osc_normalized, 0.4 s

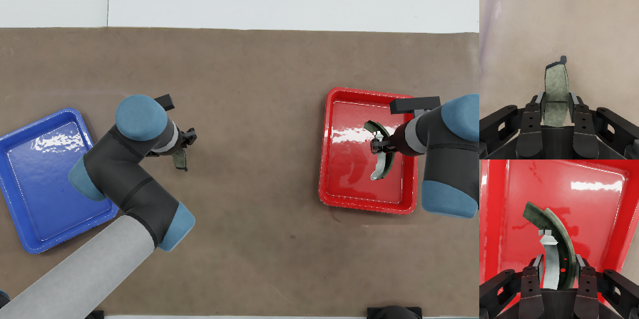R 475 -376 102, 0 0 -100, 6 -100 0, 38. L 485 153 74, 0 0 -100, 34 -94 0, 29. Camera 342 -5 849, 14 -1 -99, -1 -100 1

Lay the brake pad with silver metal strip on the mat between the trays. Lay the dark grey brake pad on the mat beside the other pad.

[-0.002, 0.000, -0.002, 0.000, 0.000, 0.000, 1.00, -0.098, -0.282, -0.054, -0.006, 0.000, -0.090, 1.00]
